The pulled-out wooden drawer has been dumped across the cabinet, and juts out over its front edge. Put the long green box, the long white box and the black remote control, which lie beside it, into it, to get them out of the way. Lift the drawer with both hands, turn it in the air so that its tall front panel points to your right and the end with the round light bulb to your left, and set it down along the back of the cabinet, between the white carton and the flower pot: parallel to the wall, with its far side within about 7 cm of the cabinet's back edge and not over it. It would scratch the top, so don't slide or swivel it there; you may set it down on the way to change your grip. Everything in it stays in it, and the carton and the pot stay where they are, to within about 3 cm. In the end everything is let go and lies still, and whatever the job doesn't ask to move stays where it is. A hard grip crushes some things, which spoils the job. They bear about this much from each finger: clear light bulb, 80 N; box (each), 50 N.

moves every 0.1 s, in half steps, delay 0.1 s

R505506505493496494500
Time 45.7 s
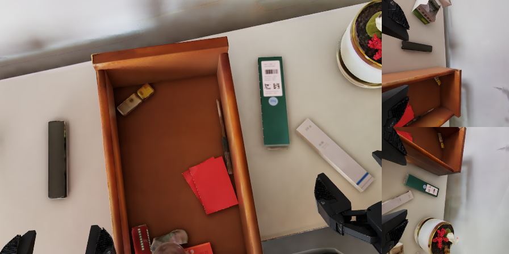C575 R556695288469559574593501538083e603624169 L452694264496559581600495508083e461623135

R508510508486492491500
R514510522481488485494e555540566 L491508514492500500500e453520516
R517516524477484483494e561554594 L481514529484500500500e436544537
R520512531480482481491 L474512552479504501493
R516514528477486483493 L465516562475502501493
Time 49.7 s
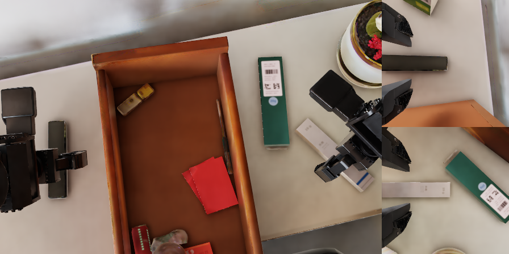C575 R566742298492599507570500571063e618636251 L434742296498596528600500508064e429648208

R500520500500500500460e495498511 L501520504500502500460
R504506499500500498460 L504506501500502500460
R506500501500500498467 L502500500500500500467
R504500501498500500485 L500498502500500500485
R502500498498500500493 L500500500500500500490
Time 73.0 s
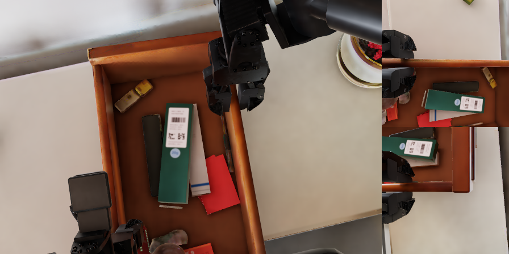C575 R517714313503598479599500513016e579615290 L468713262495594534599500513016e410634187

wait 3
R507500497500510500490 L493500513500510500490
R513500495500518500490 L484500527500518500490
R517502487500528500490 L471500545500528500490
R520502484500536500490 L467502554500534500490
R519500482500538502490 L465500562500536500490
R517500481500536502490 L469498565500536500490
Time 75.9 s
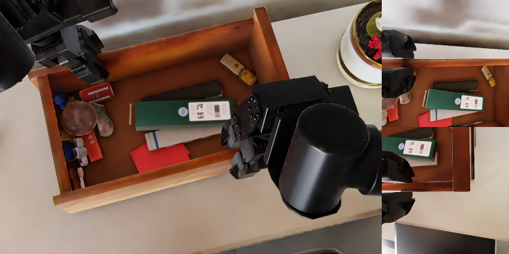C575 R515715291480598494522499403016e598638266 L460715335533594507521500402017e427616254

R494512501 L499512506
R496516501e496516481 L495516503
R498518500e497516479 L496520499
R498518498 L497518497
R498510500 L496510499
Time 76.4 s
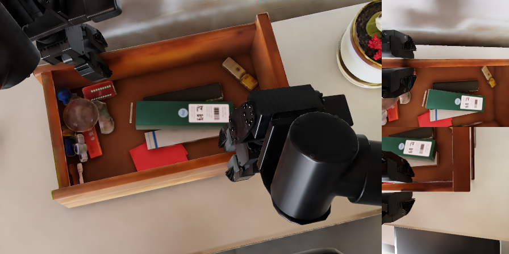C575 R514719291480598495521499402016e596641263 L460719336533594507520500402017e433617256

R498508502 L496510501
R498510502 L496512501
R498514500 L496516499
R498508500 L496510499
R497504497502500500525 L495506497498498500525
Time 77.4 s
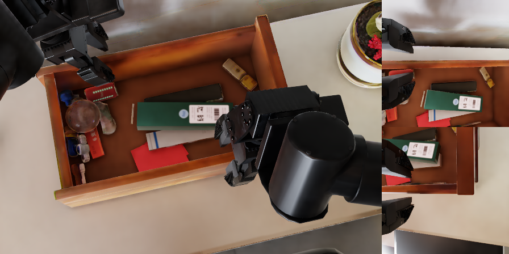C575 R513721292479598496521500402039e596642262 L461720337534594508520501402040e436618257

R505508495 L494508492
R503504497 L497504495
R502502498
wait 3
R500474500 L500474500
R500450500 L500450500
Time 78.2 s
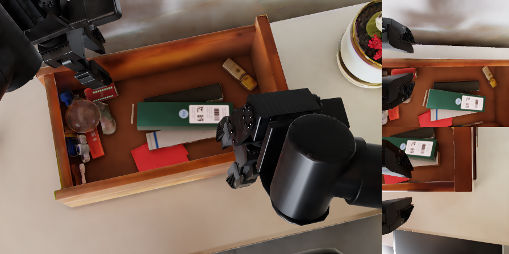C575 R514720291480598495521499402039e596641263 L460720336534594507521500402040e433617256

R497416493 L503414497
R502396484 L507394485
R503398460 L512394464
R507408440 L517404444
R504448456 L510444463
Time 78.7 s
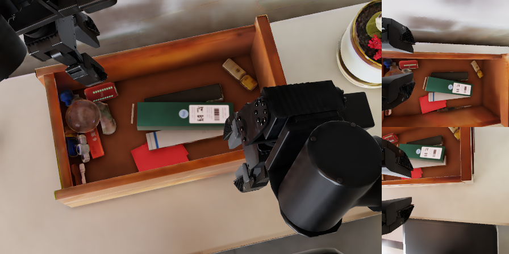C575 R516697284480598497520501402039e598636269 L461698327533594506521499402040e418609250

R499488479 L505478495
L499496504
L500498502
L499498504
L499496504
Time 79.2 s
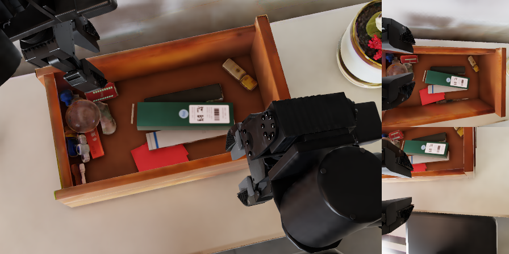C575 R516696282479598496521500402039e598636269 L462696326534594507521500402040e413607248

L502498502
hold
hold
hold
hold
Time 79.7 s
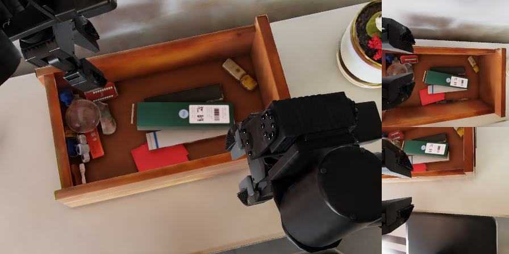C575 R516696282479598496521500402039e598636269 L462695327534594507521500402040e413607248

hold
hold
hold
hold
hold
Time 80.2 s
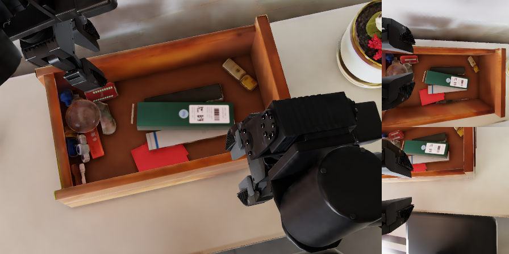C575 R516696282479598496521500402039e598636269 L462695327534594507521500402040e413607248

done
